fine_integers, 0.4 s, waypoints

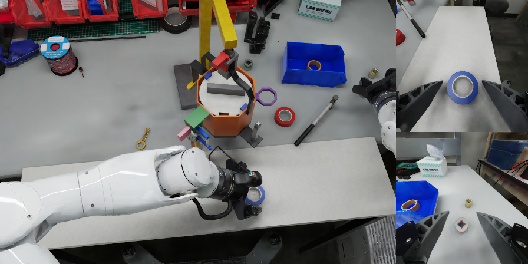R 620 -503 71, 79 -26 -56, -31 -95 0, 51. L 332 -116 15, 6 -61 -79, -100 -8 -2, 75. Camera 94 51 899, 44 -4 -90, -8 -100 0
62031,-50312,7132,26155,-4187,13948,5141,33249,-11637,1527,19218,-17896,6748,7502

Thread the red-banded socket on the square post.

62097,-50240,4018,26170,-4189,13956,5210,32719,-9143,4380,19300,-17835,6589,7614
